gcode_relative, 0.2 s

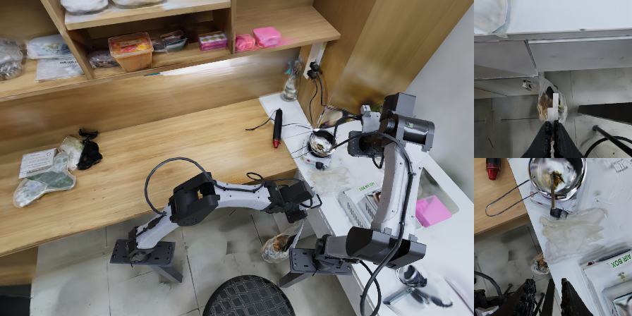R 271 -355 322, 46 1 -89, -2 -100 -3, 20. L 170 -250 52, 17 -57 -80, -96 -29 1, 5. Camera -176 -2 917, 55 0 -84, 4 -100 3

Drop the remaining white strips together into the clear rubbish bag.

T1 G91 G1 X0.0 Y0.0 Z0.0 A0.0 B0.0 C0.0 S19.9
T2 G91 G1 X-0.1 Y-0.7 Z1.2 A0.0 B0.0 C0.0 S0.0
